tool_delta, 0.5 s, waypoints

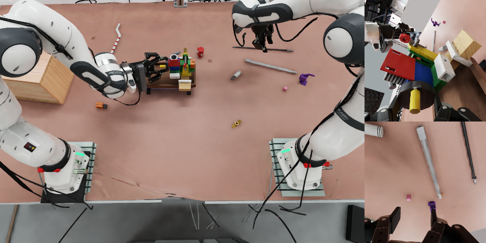R 404 839 720, 53 82 -22, 56 -14 82, 51. L -78 867 640, 89 22 41, 2 86 -50, 56. Camera 1027, 0 93 37, 100 0 0

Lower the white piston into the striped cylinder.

R516502513535497542501 L500500500500500500460
